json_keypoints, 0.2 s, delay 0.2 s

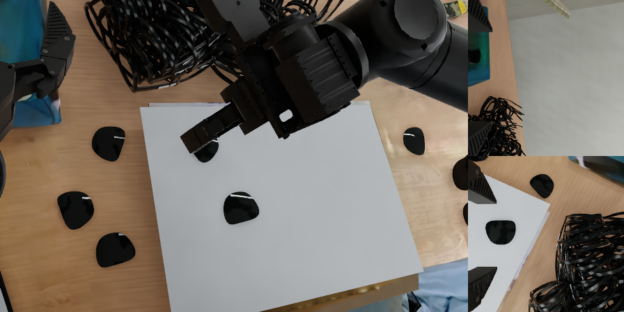R 382 -31 118, 9 4 -100, 49 -87 1, 84. L 482 239 240, 95 -13 -30, -14 -99 0, 108. Camera 153 196 759, 26 -34 -90, -10 -94 33
{"right": {"points": [371.1, -36.2, 237.1, 355.9, 14.4, 117.3, 407.3, -76.5, 117.9]}, "left": {"points": [368.7, 254.9, 275.7, 473.3, 175.6, 240.4, 491.2, 302.1, 240.3]}}

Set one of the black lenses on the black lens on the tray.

{"right": {"points": [379.1, -26.1, 216.4, 355.0, 16.6, 96.4, 404.7, -67.8, 96.4]}}
